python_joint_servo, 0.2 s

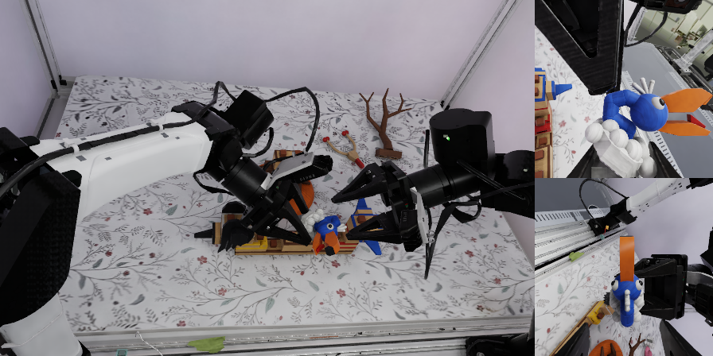R joints 53 84 64 -16 -43 -82, 164 -14 253, -13 90 -42, 49 43 76, 64. L joints -42 98 75 -45 65 42, 160 46 224, -49 -78 -39, -86 36 35, 43. Camera -122 206 699, 62 -18 -77, -10 -98 15
right.servo_j([0.927, 1.462, 1.117, -0.274, -0.744, -1.430])
right.gripper.move(0.064)
left.servo_j([-0.728, 1.703, 1.304, -0.791, 1.142, 0.739])
left.gripper.move(0.043)

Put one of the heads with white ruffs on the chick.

right.servo_j([0.951, 1.492, 1.117, -0.224, -0.699, -1.401])
right.gripper.move(0.065)
left.servo_j([-0.728, 1.703, 1.304, -0.793, 1.142, 0.739])
left.gripper.move(0.031)
